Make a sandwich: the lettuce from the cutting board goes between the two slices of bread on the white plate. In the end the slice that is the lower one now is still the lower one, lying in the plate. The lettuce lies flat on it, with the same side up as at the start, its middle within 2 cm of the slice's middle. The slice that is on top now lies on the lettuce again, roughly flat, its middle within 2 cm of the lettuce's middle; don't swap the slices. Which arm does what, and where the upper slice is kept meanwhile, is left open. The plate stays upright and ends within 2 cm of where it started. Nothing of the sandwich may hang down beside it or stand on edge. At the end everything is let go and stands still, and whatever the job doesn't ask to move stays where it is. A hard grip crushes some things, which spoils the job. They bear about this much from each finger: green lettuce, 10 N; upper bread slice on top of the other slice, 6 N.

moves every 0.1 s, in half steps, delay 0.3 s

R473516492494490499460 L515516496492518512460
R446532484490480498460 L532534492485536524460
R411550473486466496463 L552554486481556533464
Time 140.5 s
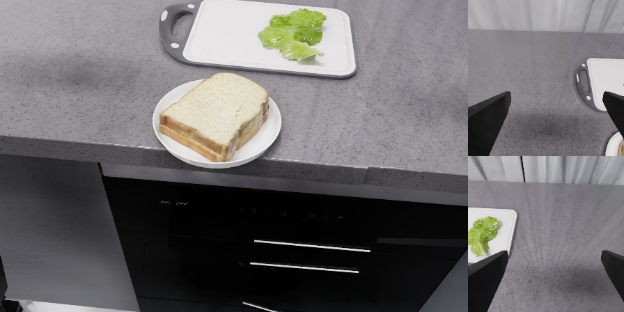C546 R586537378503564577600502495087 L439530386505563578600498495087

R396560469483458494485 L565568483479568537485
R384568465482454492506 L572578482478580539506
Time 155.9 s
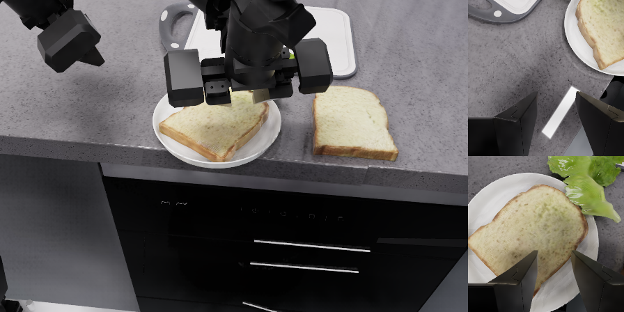C546 R505591357492589545599501516030 L458578371540588527553502415035

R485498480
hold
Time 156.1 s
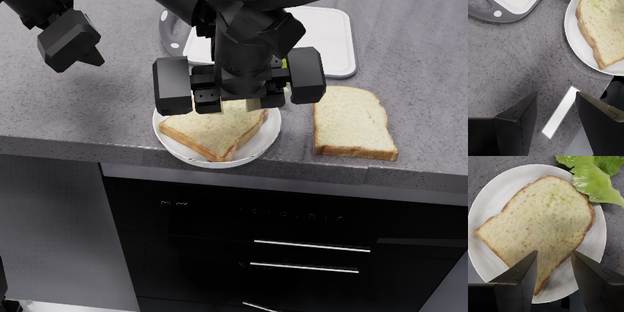C546 R505591357492589546599501515030 L458578371540588527553502415035

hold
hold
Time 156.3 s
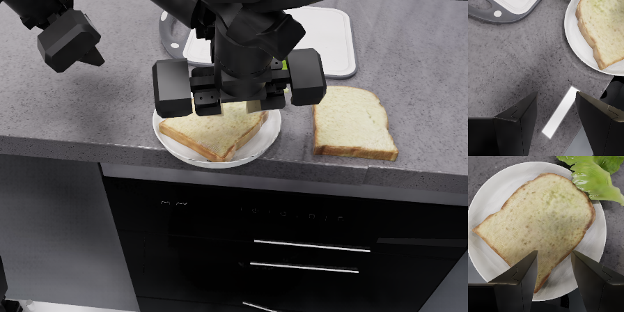C546 R504592355493589546599501514030 L458578371540588527553502415035

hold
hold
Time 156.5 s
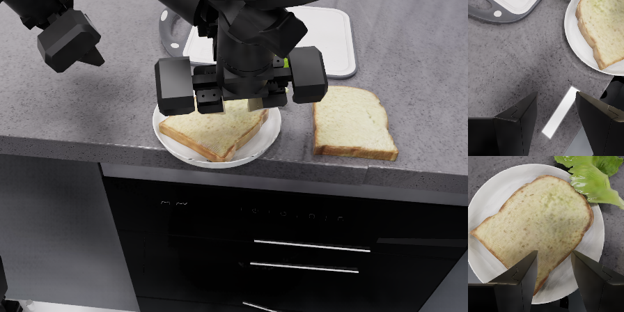C546 R505592356493589546599501515030 L458578371540588527553502415035

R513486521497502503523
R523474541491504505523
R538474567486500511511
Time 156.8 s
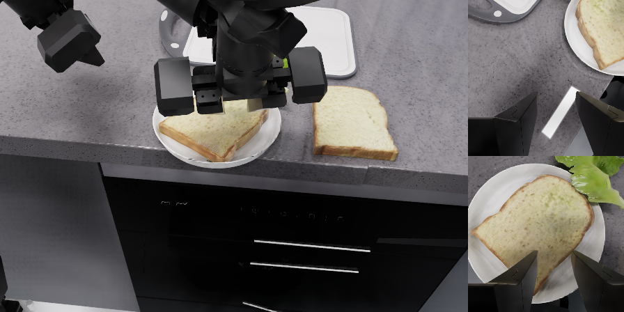C546 R504592355492589546599501515030 L458578371540588527553502415035

R548482579481494513500
R545492575482488520500
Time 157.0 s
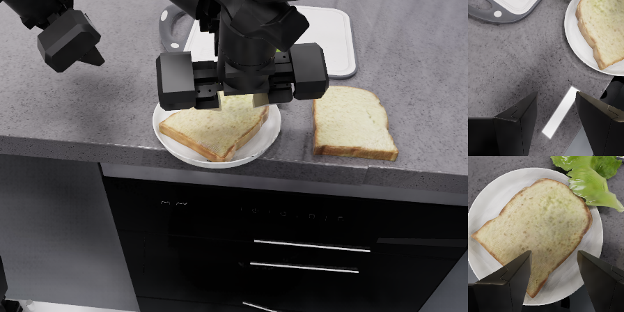C546 R506590358492589544599503513049 L458578371540588527553502415035

R535496564485482524500
R522500543490478522500
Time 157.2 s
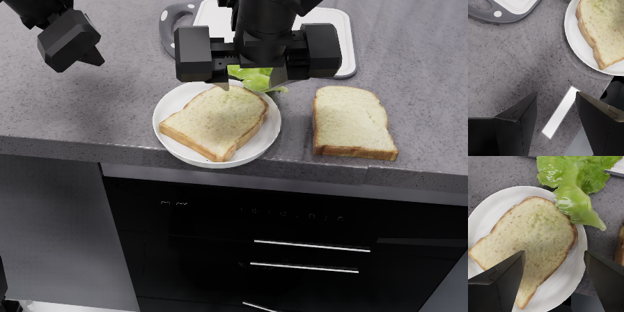C546 R510587365488591540599507513054 L458578371540588527553502415035

R517498532495478520500
R507500514499486513500
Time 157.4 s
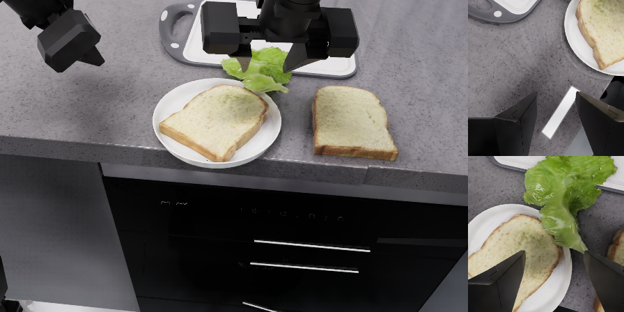C546 R514586372480592533597516516054 L458578371540588527553502415035

R503500503500496504500
hold
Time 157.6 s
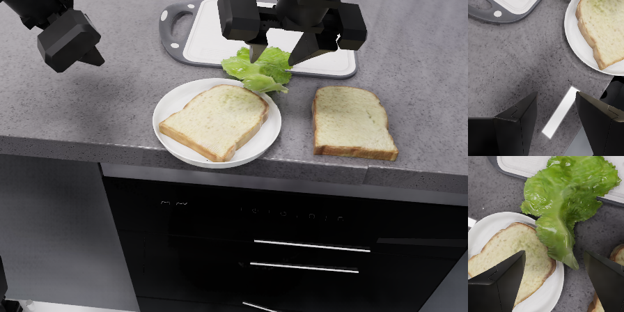C546 R516586376470591528594524523054 L458578371540588527553502415035

hold
hold
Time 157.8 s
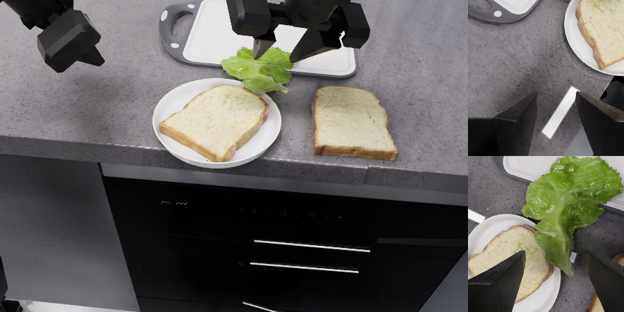C546 R517586378465590526592528526054 L458578371540588527553502415035

hold
hold
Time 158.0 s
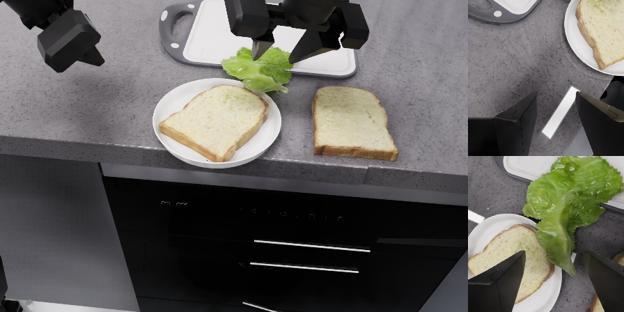C546 R517586377465590527592528526054 L458578371540588527553502415035

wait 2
R501520498
R501540494503502499500
R501550492501504498500
R500544496
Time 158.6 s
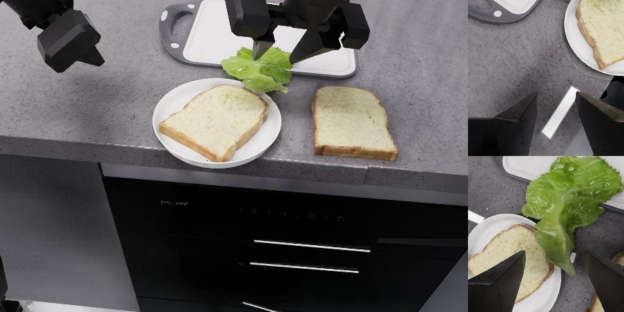C546 R517587377465590527593528526054 L458578371540588527553502415035

R500530500
R500524500
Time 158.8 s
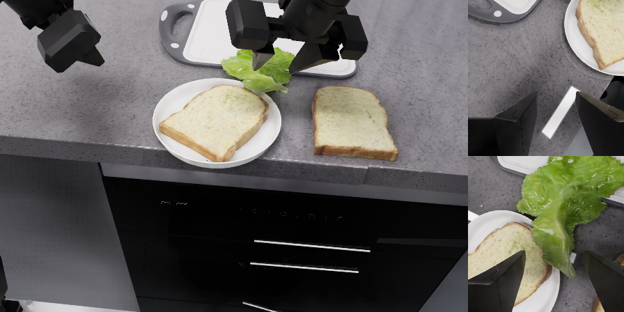C546 R517591376466590527593527525054 L458578371540588527553502415035

R500512500
R500506500
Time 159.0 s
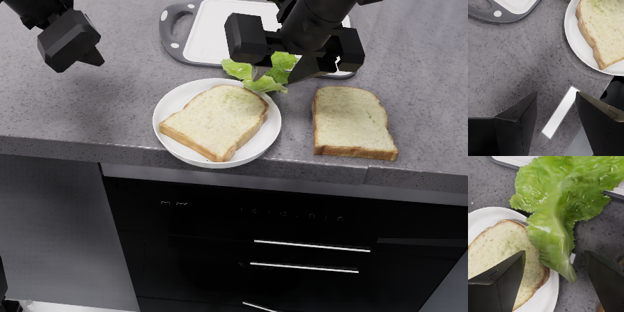C546 R517595376466590528593527525054 L458578371540588527553502415035

hold
hold
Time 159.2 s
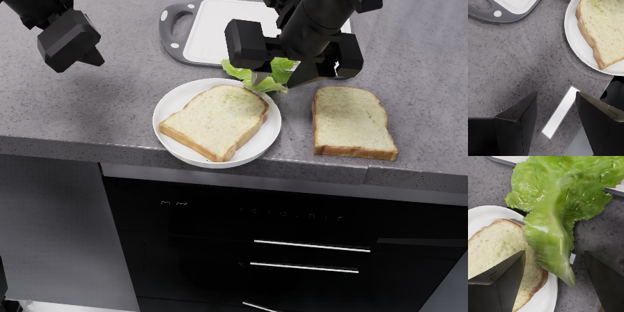C546 R517596376466590528593527525054 L458578371540588527553502415035

hold
hold
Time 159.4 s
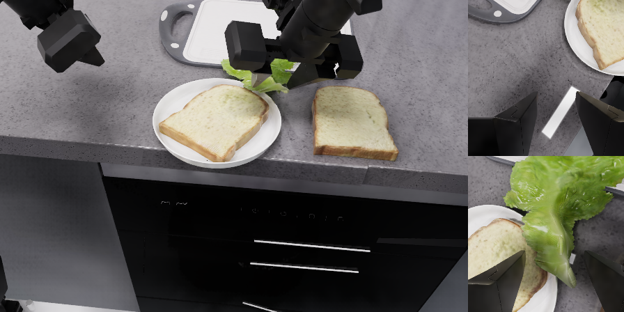C546 R517597376466590528593527525054 L458578371540588527553502415035

hold
R498504499
R498504499
R499506497
R501504498
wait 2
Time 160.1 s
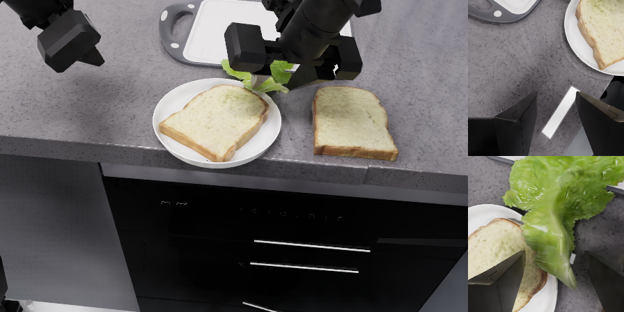C546 R517597376466590528593527525054 L458578371540588527553502415035

hold
hold
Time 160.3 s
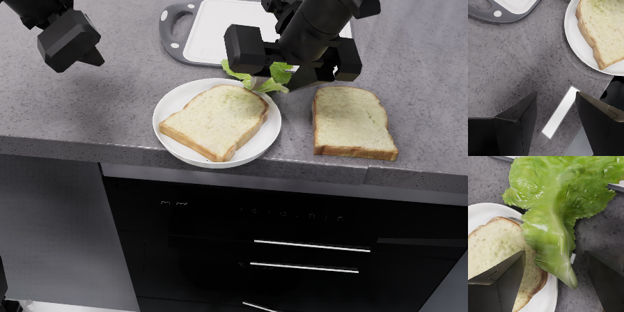C546 R517598376466590528593527525054 L458578371540588527553502415035

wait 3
R500500500502502501478
R498500499500502500478
R497498501500500500491
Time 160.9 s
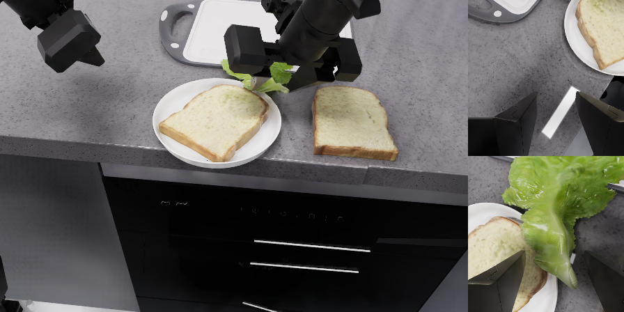C546 R517598376466590528593527525054 L458578371540588527553502415035

hold
hold
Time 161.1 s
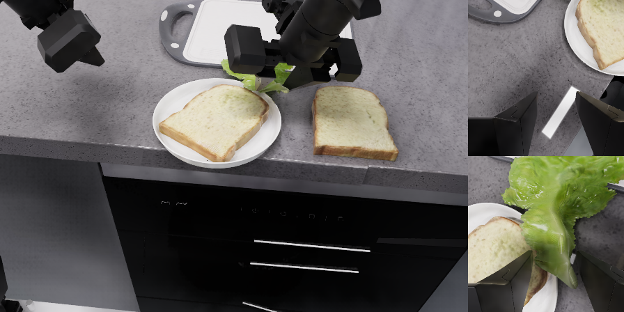C546 R517598376466590528593527524036 L458578371540588527553502415035

hold
hold
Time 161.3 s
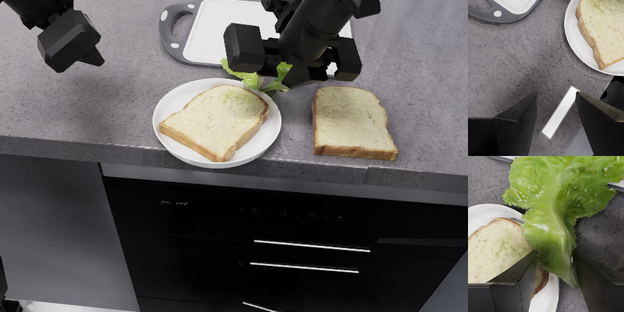C546 R517597376466590528593527524032 L458578371540588527553502415035

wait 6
R500500500500500500505
R501500498500500500505
hold
hold
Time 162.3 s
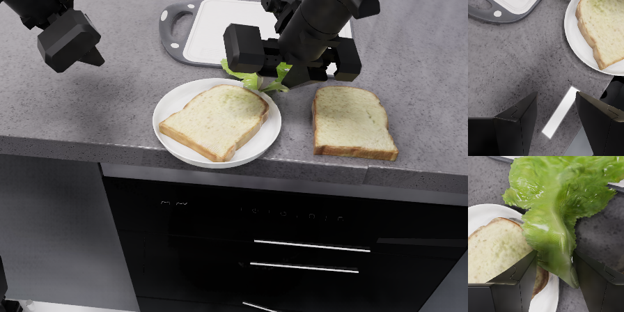C546 R517598376466590528593527524033 L458578371540588527553502415035

hold
hold
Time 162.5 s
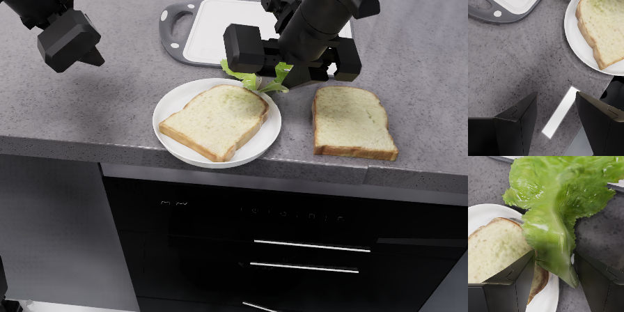C546 R517598376466590528593527524036 L458578371540588527553502415035

R500500500500500500494
R500500500500500500494
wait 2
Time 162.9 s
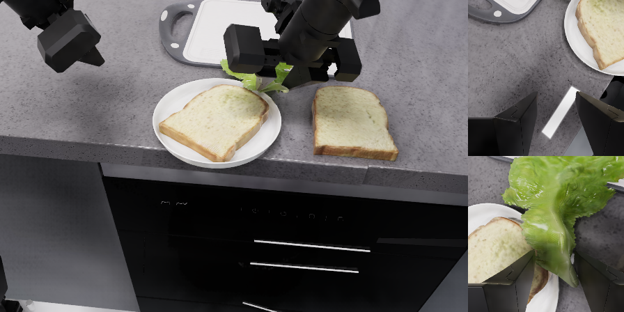C546 R517598376467590528593527524035 L458578371540588527553502415035

hold
hold
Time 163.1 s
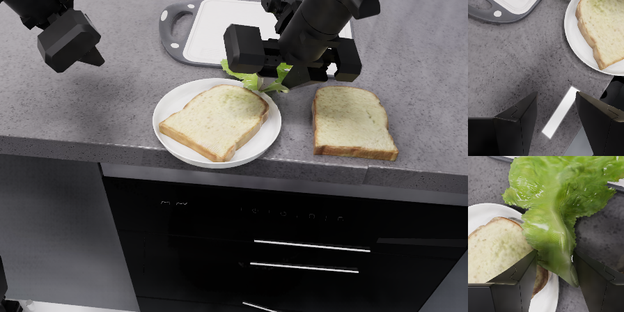C546 R517598376467590528593527524032 L458578371540588527553502415035

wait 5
R500496500
R499492502
R497488501
R500490500
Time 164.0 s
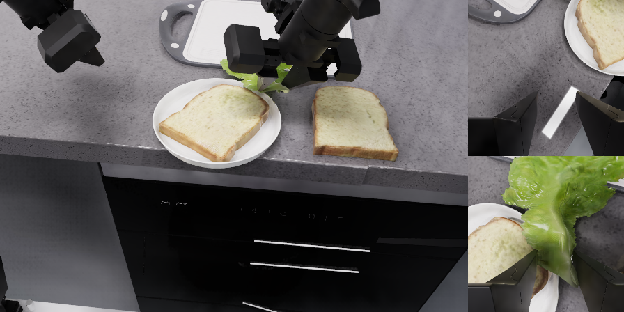C546 R517598376467590528593527524032 L458578371540588527553502415035

R500492500
hold
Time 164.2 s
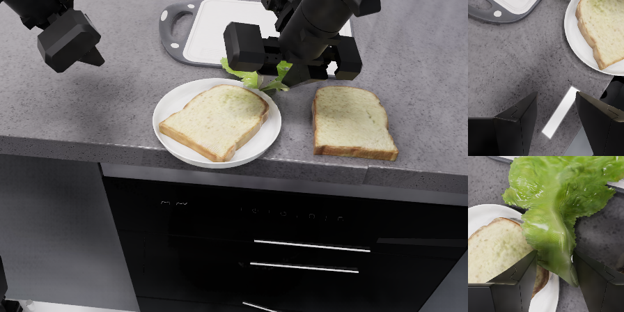C546 R517597376466590528593527524032 L458578371540588527553502415035

hold
hold
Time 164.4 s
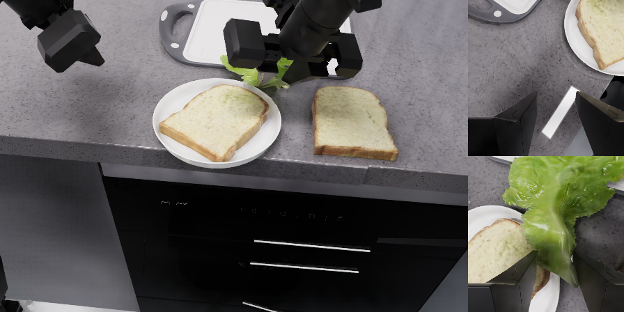C546 R517596376467590528593527524032 L458578371540588527553502415035

R493490490505502494500
R487480479513502486500
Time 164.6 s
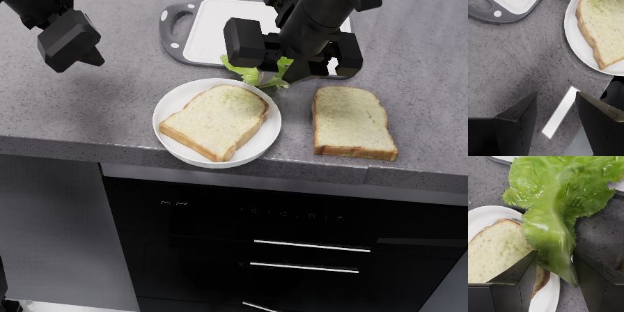C546 R517596376467590528593527524032 L458578371540588527553502415035

R477478463518504480500
R471484452518506475500
R464494442516508479500
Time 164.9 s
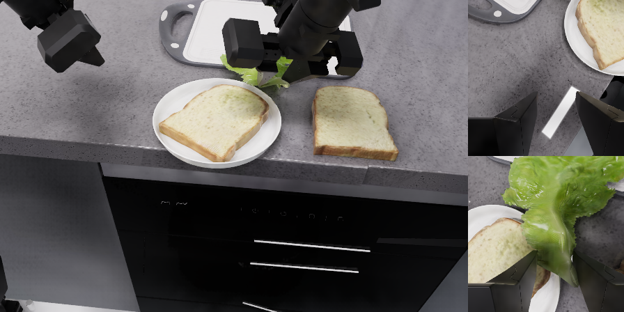C546 R516595375469590531594524524032 L458578371540588527553502415035

R463496440514510482500
R463500440507512490500
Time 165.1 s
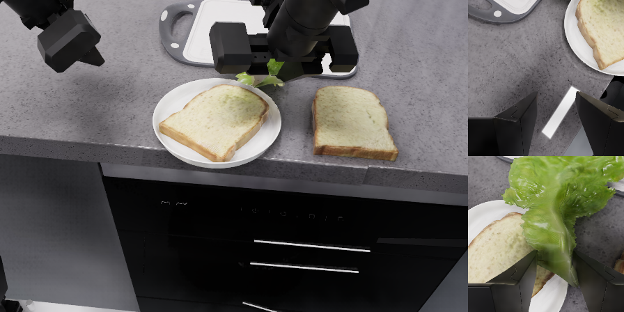C546 R514593371477590537596515525032 L458578371540588527553502415035

R463500440502512496500
R464504442500512500500
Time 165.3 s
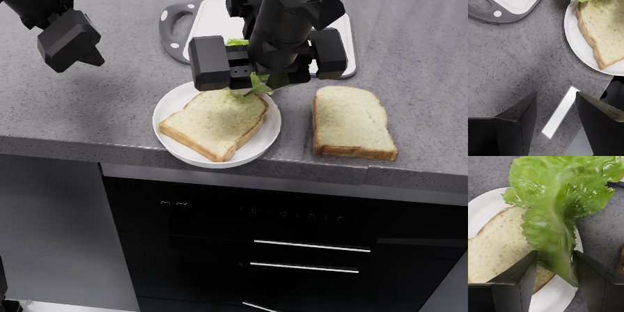C546 R510592365484589543597506523032 L458578371540588527553502415035

R465506445500510500500
R472512459500508500500
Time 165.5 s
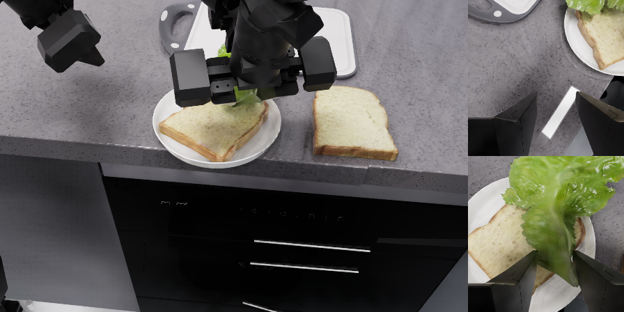C546 R507592361489588546598502520032 L458578371540588527553502415035

R479522469500506500500
R488524484
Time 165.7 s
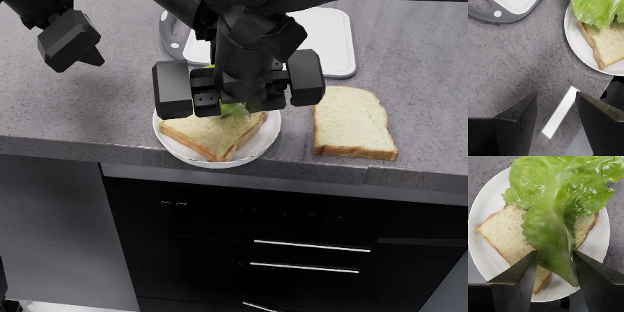C546 R504592355491589546599502517032 L458578371540588527553502415035

R495522491
R499512497
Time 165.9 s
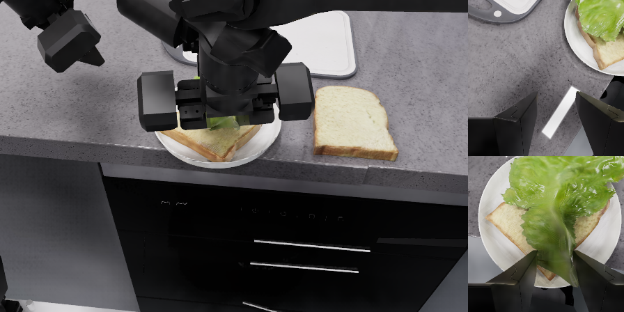C546 R500593350492588546599502513032 L458578371540588527553502415035

R501506498
hold
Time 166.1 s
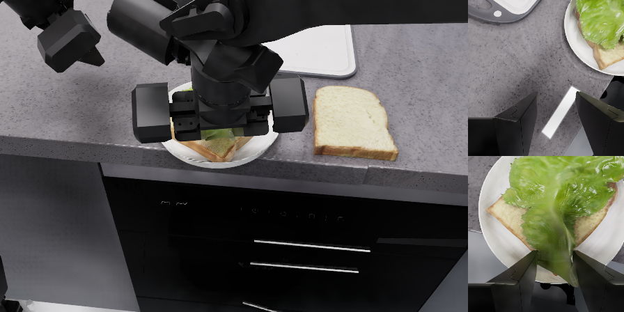C546 R499596348493588546599502512032 L458578371540588527553502415035

hold
hold
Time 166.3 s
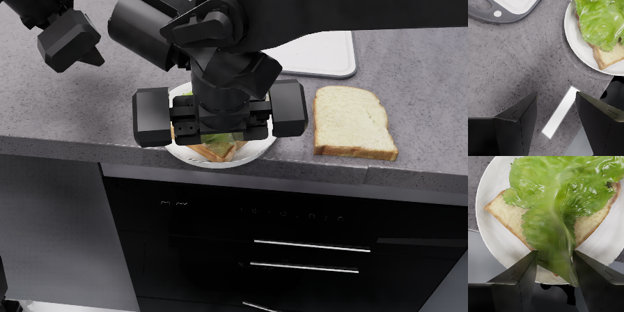C546 R499597348493588546599502512032 L458578371540588527553502415035

hold
R500500500500502500524
